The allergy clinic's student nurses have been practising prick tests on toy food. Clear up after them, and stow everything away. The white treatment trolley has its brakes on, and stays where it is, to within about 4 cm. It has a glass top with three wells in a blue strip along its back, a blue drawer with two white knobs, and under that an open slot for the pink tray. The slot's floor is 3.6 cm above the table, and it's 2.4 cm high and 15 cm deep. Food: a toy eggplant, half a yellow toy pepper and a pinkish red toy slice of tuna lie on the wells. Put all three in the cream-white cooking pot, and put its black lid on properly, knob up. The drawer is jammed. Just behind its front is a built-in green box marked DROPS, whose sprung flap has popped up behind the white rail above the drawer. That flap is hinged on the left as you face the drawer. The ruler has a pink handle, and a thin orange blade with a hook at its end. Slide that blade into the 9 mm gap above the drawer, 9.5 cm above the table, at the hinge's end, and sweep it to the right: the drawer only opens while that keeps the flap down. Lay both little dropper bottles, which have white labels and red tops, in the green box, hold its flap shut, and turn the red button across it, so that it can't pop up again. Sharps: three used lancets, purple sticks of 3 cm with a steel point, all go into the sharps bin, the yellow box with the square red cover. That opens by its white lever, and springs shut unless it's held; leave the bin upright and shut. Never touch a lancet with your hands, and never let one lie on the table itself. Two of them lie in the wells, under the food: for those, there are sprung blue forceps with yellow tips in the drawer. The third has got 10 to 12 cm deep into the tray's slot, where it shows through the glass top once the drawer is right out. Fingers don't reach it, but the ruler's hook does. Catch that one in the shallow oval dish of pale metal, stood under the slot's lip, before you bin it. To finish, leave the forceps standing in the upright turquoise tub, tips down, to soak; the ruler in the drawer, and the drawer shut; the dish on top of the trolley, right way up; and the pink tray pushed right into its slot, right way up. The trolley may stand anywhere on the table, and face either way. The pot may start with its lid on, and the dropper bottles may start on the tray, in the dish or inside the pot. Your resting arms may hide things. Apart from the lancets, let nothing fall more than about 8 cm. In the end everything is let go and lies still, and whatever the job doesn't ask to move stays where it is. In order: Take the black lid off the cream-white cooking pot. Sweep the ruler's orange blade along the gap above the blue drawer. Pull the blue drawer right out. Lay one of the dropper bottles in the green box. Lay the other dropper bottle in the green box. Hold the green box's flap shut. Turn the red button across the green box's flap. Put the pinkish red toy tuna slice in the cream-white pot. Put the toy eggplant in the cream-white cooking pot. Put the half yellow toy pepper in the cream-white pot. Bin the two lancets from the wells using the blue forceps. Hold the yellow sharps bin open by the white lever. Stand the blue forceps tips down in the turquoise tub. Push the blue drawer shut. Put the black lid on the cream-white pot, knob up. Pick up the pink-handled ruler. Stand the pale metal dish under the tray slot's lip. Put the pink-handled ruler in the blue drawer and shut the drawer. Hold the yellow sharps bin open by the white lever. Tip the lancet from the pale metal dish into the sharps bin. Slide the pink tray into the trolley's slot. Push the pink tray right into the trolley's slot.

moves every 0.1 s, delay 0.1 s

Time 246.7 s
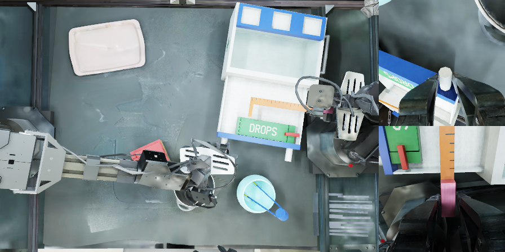C587 R587680269484599503516500599018 L529697246552581526415550515014

R480512507500500504490
R481513506500500504490
R481514506500500503490
R484517504499500502490
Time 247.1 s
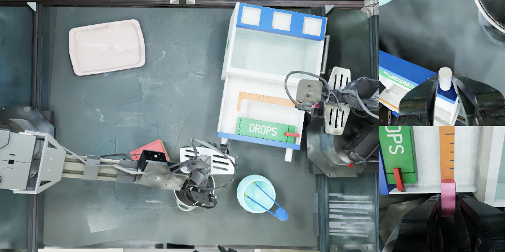C587 R580682273478597505517499599018 L529697246552581526415550515014

R487518503499500502490
R494521500
R499523498
R502517496
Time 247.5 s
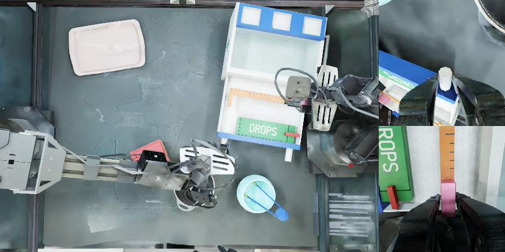C587 R576687275475597505518500598018 L529697246552581526415550515014

R503516496
R503516495
R503516495
R503513495
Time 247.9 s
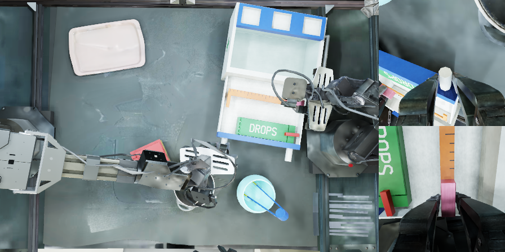C587 R575691275475597505518500598018 L529697246552581526415550515014

R503512496
R503513496
R503513497
R503514496
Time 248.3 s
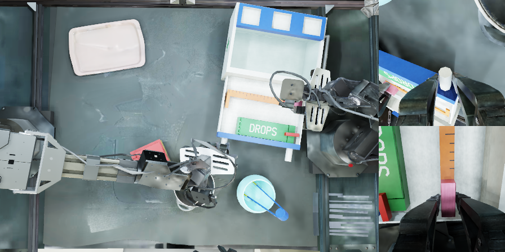C587 R575694275475597505518500598018 L529697246552581526415550515014

R503511496
R504508496
R504506495
R504505495
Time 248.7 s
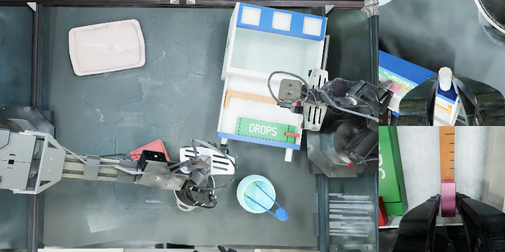C587 R575695275475597505518500598018 L529697246552581526415550515014

R504505496
R504505495
R503503497
R502502498
hold
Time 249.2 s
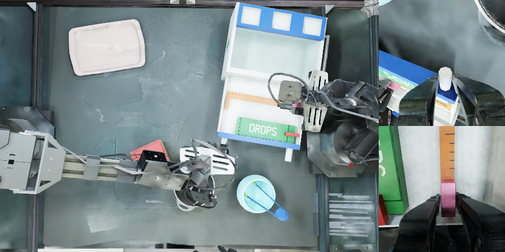C587 R576696274476597504517500599018 L529697246552581526415550515014

hold
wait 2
R500500500501500500514
R500500500501500500510
R499500500500500500508
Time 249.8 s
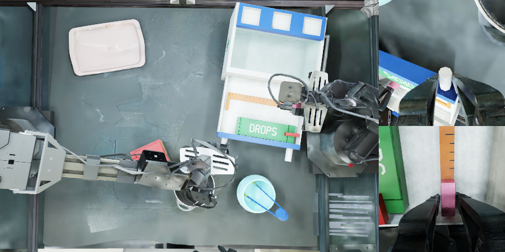C587 R576697274476597504516500599027 L529697246552581526415550515014

hold
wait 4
R499485501501500501500
R498469502
R497471503502500502500
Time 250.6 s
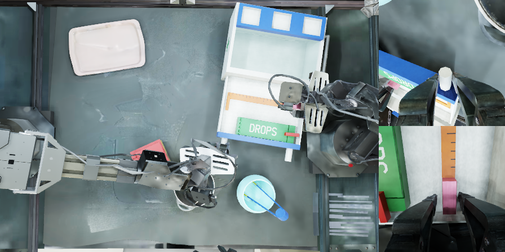C587 R576695273476597503517501599027 L529697246552581526415550515014

R497469504
R498465503
R498472503 L502500513
R498484503 L505500524
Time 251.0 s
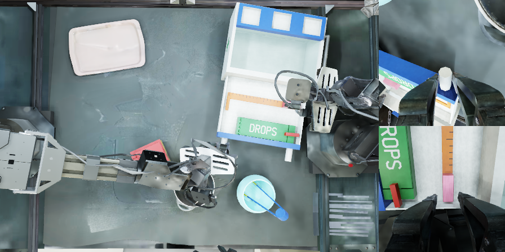C587 R576684273475597504516500599027 L529697246552581526415550515014

R498493503 L507501536
R498495504 L508501545
R498495504 L509503548
R498496503 L509505548
